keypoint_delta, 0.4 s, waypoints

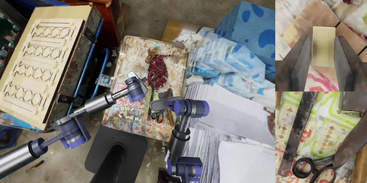R 142 687 24, -3 99 10, 97 1 23, 90. L 30 758 154, 19 97 14, 61 0 -80, 18. Camera 816, 0 99 13, 100 0 0

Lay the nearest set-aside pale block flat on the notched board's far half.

R500500500496500499504500501 L501516502497499503502499496
